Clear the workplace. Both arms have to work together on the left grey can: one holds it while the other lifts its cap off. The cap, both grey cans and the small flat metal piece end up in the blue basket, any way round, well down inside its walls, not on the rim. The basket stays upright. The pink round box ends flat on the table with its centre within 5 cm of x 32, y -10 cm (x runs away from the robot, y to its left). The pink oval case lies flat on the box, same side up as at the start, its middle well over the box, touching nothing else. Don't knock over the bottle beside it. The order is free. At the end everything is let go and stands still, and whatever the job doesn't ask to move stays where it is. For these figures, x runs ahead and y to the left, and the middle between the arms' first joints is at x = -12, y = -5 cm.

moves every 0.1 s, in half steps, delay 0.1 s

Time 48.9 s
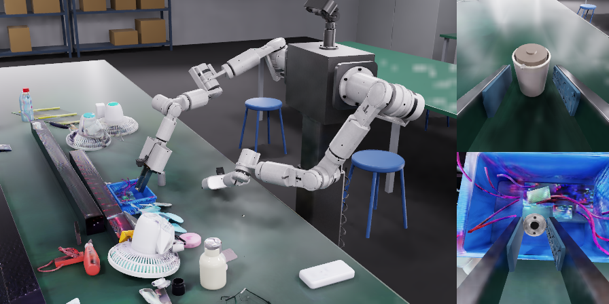C520 R416706711458588477452500588025e484628788 L485714746469545584594500534049e567665643

R500530500
R499526502
R500518500
R500516500
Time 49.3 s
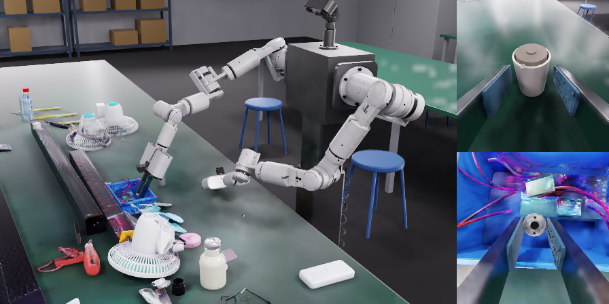C520 R416711711457587477452500587025e485631787 L485714746469545584594500534049e567665643

R500512500
R500508500
R500504500500500500514
R500502500502500501509
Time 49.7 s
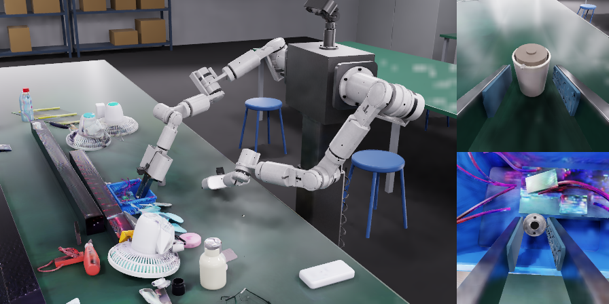C520 R416713711457587477452500587029e486631787 L485714746469545584594500534049e567665643

hold
hold
hold
hold
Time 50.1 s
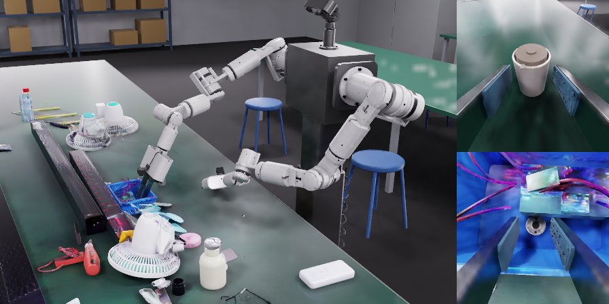C520 R416714711457588477451499587035e486631786 L485714746469545584594500534049e567665643

hold
R500488500 L500488500
R500476500 L500476500
R500470500 L500472500
R499474502 L500476500
R500476500500500500515 L500476500498500499540
